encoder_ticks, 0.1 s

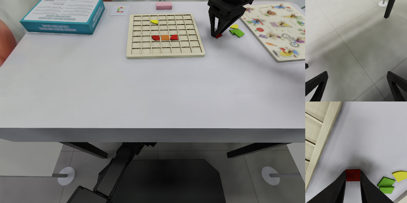R joints -104 33 115 -87 -108 -17 72, 616 -178 12, 1 0 -100, 52 -85 0, 23. L joints -9 -4 -21 79 -11 -10 -17, 445 44 -377, 68 -37 -63, -56 -82 -12, 99. Torso joints 200. Base. Camera 217 26 274, 49 0 -87, -1 -100 -1
866,2423,3361,1054,814,1849,2866,23,1949,2004,1806,2945,1928,1939,1853,99,200,0,0,2048

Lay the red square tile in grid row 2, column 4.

867,2425,3362,1052,813,1847,2867,18,1949,2004,1806,2945,1928,1939,1853,99,200,0,0,2048
